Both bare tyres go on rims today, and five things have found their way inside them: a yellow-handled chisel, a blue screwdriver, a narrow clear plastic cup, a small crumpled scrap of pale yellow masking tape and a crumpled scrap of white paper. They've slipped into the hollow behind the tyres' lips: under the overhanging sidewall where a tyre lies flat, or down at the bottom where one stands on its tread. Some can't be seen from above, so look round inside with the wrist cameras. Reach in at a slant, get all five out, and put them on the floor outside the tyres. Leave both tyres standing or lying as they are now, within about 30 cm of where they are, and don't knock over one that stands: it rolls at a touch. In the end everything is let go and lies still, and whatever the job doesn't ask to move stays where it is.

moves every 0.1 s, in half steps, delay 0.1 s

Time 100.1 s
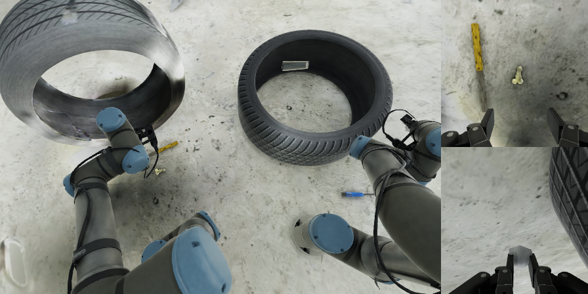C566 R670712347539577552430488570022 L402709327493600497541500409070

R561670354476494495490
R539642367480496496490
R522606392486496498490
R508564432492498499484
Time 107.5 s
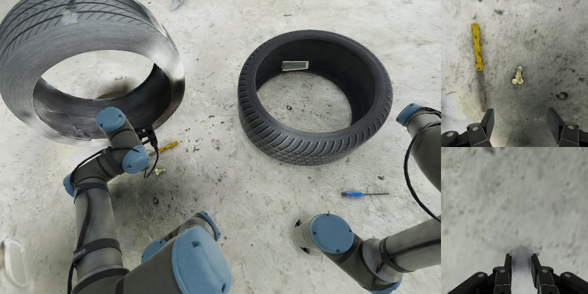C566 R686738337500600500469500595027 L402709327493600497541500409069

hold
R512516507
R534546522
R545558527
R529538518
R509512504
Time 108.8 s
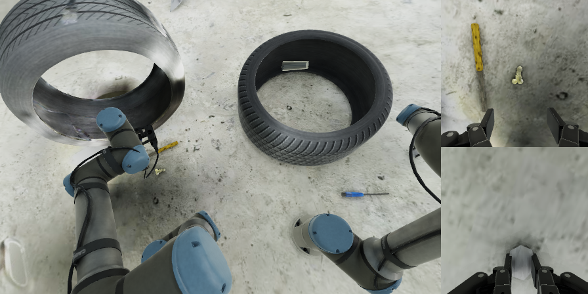C566 R692747341500600500468500595027 L402709327493600497541500409069

R500502500500500500526
R500500500500500500526
R498472499499500502526
R498446499499500502519
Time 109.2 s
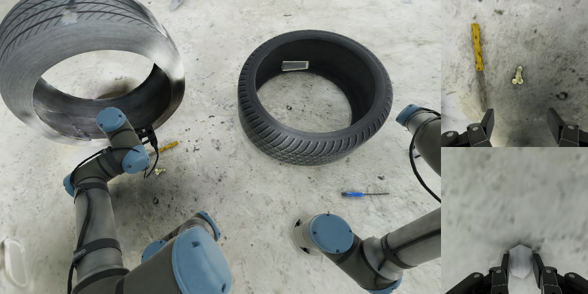C566 R692746341499600499468500595047 L402709327493600497541500409069

R478412502505502509506
R455402499510504517500
R429398499515506528514
R418404499516506530513
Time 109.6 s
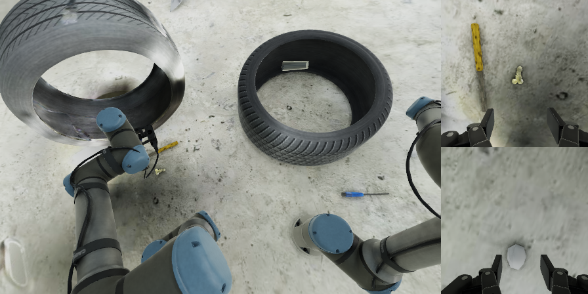C566 R685730340489599504470493595053 L402709327493600497541500409069

R411410501517506533513
R408412499517506533500
R406414498516506535500
R405414500516506535500
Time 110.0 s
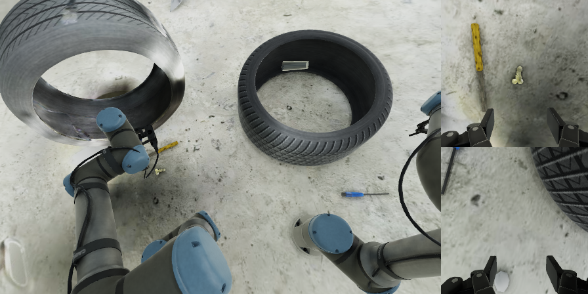C566 R668714340469594515477477595066 L402709327493600497541500409069

R403416500517508537500
R402416501517508537500
R401418505515506536500
R401418510516506535500
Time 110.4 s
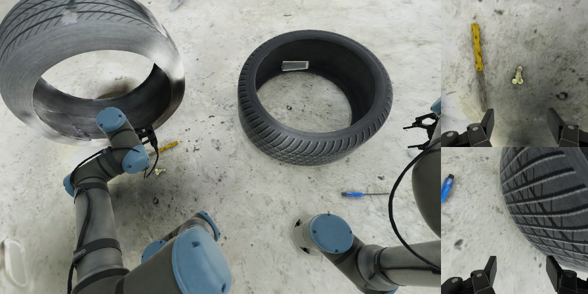C566 R650699341449582526488463592066 L402709327493600497541500409069

R402422518514504534500
R436450513509502521500
R473480508503500510500
hold
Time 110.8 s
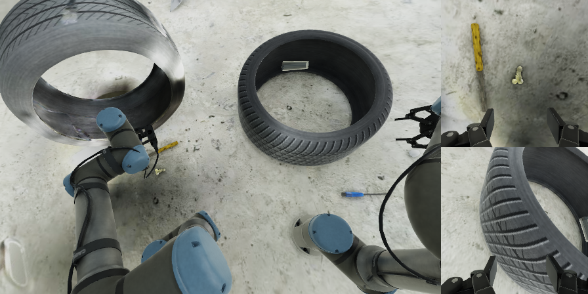C566 R638690343438572532496457590066 L402709327493600497541500409069

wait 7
R490484513497500492500
R480468529492498484500
R462448551486498475500
R453442563484498470500
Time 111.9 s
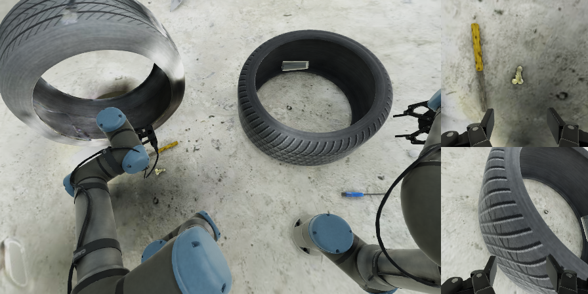C566 R635685347444578528492461592066 L402709327493600497541500409069

R444436570486500471500
R442436567487500473500
R445440562492502482500
R450446555495504485500
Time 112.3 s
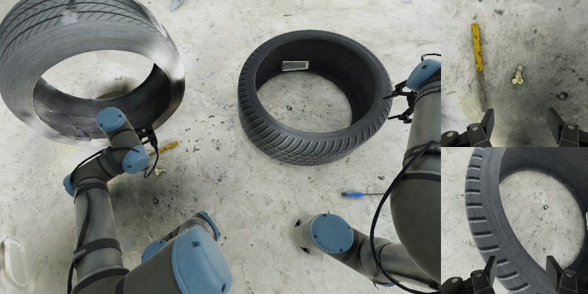C566 R625674360458588521487471595066 L402709327493600497541500409069

R470466531499504491500
R488484514
hold
hold
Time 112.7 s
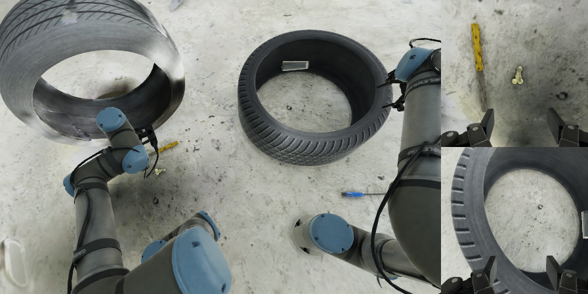C566 R621670364461590521487472595066 L402709327493600497541500409069

hold
R497508514
R486534550501500503500
R466574600500500506500
R441612640500500511500
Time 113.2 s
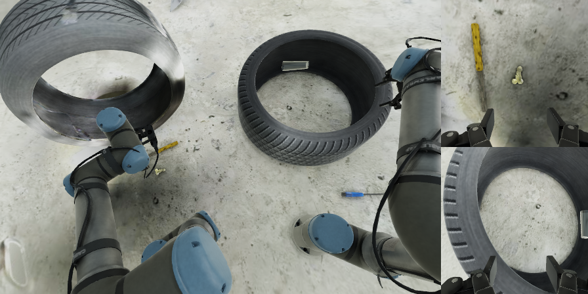C566 R619675372460589522488471595066 L402709327493600497541500409069

R416638658499502513500
R397654657501502513500
R383656638498502514500
R384646610498500514500
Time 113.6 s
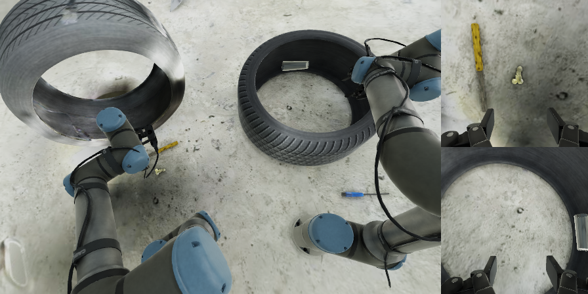C566 R601701400453586522491470595066 L402709327493600497541500409069

R399620578497500512500
R432580546498500506500
R469536518
R492510503
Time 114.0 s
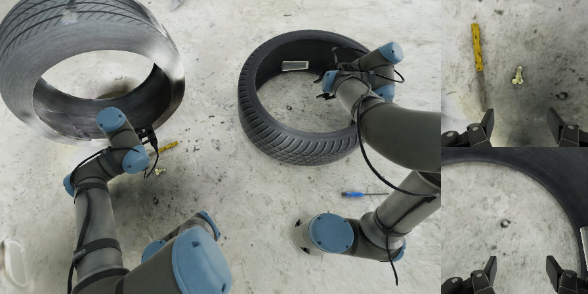C566 R588718411449584521492471595066 L402709327493600497541500409069

hold
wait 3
R500504515502500501500
R496510557510502497500
R491518613517506494500
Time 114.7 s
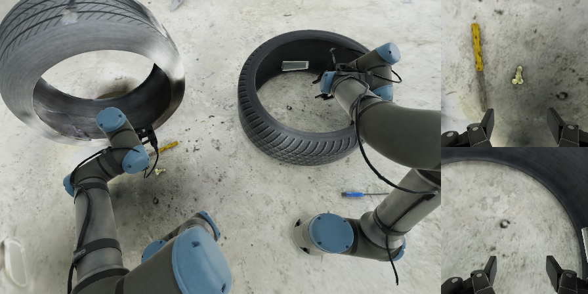C566 R588719414449583523493470595066 L402709327493600497541500409069

R484528657525510491500
R475534678531512493500
R466536678533512494500
R463532660531512498500
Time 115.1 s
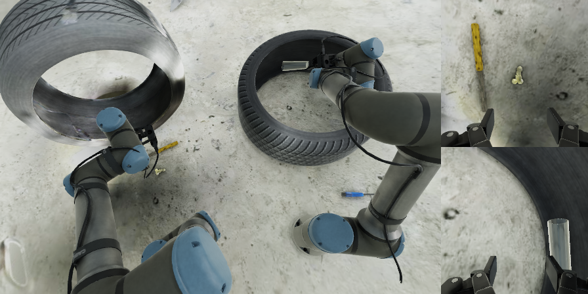C566 R584724444456580541497453588066 L402709327493600497541500409069

R465526628526510500500
R476516581517508500500
R488506536509504499500
R496500509
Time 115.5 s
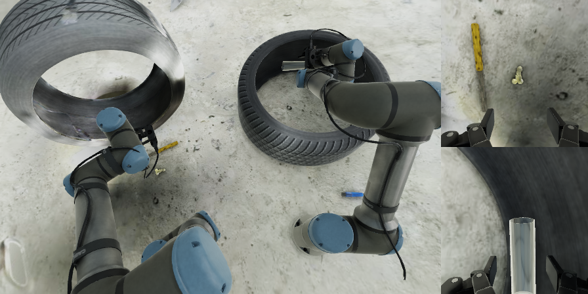C566 R579728461459574553501443582066 L402709327493600497541500409069

hold
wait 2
R499508508
R497516514
R495522517498498499500
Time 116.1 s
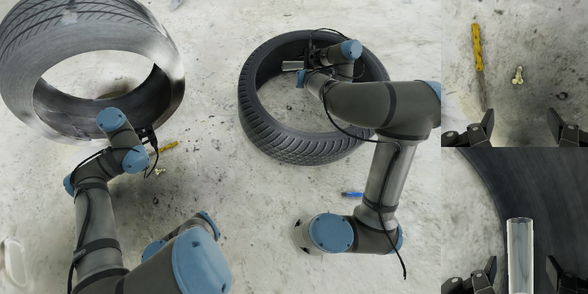C566 R579730462459574553501442582066 L402709327493600497541500409069

R495520517
R497520518
R496522516
R497518514
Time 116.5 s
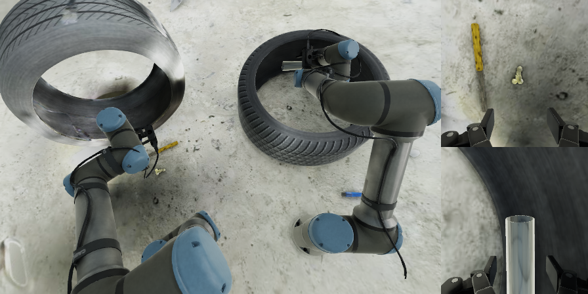C566 R578733465458575552500443582066 L402709327493600497541500409069

R496512509
R496510509
R495514511
R495514511
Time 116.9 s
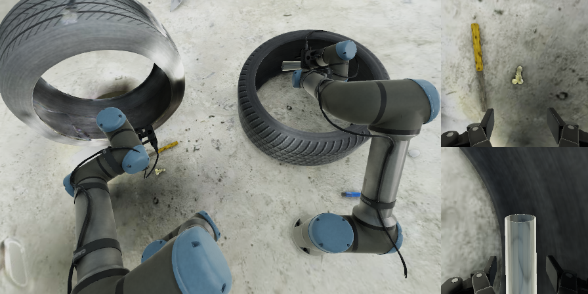C566 R577736467458575552500443582066 L402709327493600497541500409069

R498510510
R498506506
R500506506
R498506504500500500460
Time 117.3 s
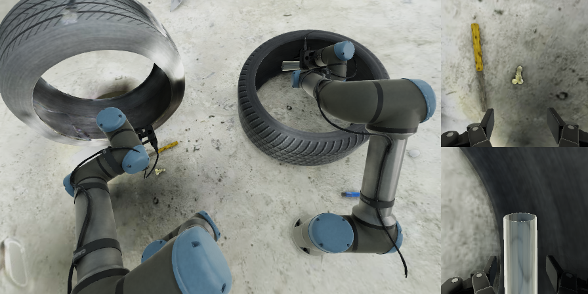C566 R577738468458575552500443582066 L402709327493600497541500409069

R498504504500500500460
R499502502500500500460
R500500500500500500460
R500500500500500500460
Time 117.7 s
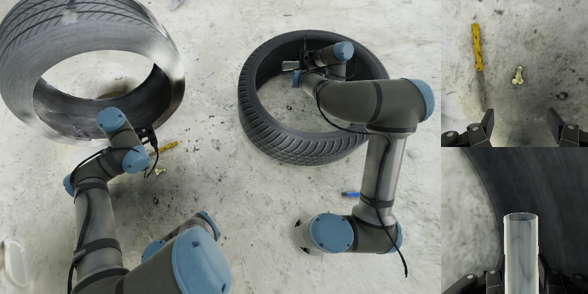C566 R577738468458575552500443582044 L402709327493600497541500409069

R500498500500500500460
R506480474499504502460
R511462451499508502490
R523436421498514504490
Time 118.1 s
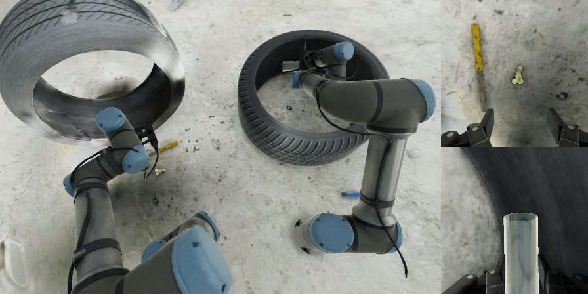C566 R577736464459575552503444583044 L402709327493600497541500409069

R529422412498516506490
R539404414497520507490
R545396426497520507490
R552388441498520506490
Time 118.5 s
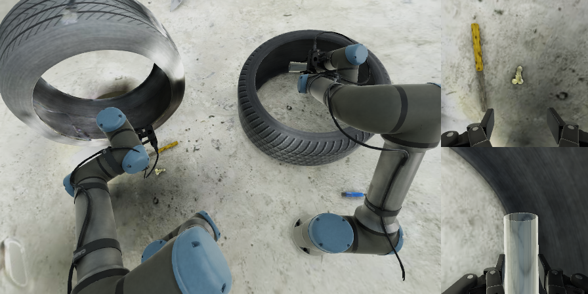C566 R584720450462574555514446583044 L402709327493600497541500409069

R556386447498518506490
R559382457498520506490
R560384458497520507490
R563386463497520507490
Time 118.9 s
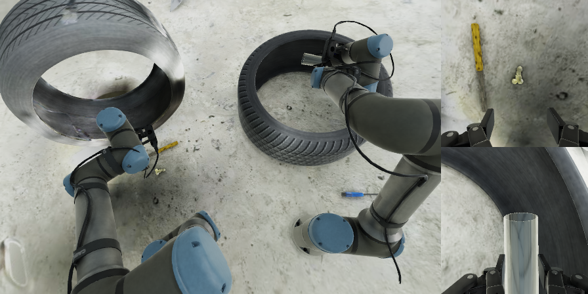C566 R594700441466574558526448581044 L402709327493600497541500409069

R566386464497520507490
R575388470498520506490
R582392473498520506490
R597404483500520506490
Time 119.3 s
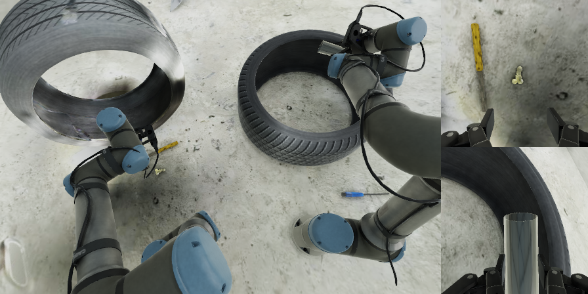C566 R607681436471574560538451579044 L402709327493600497541500409069

R604410488501522509490
R608418494501520509490
R607420496501520509490
R599428501501518509490
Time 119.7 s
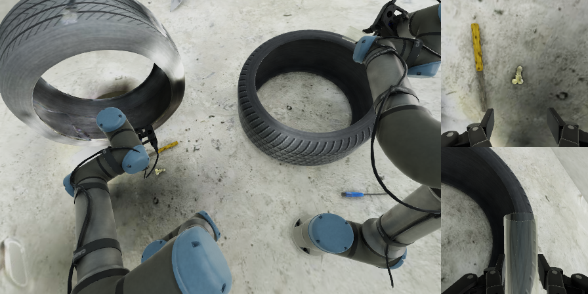C566 R626665434475573564550453573044 L402709327493600497541500409069

R588438501501516509490
R552464500500510504490
R522484498
hold
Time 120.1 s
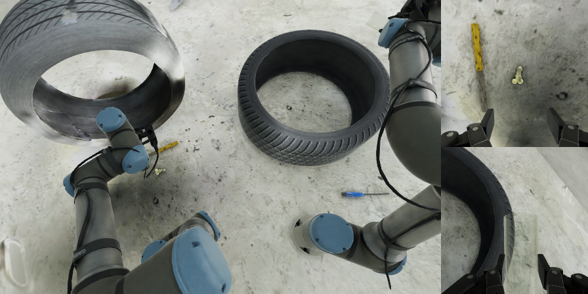C566 R638658434477572566557455569044 L402709327493600497541500409069

hold
hold
hold
hold
R522520500496502500490
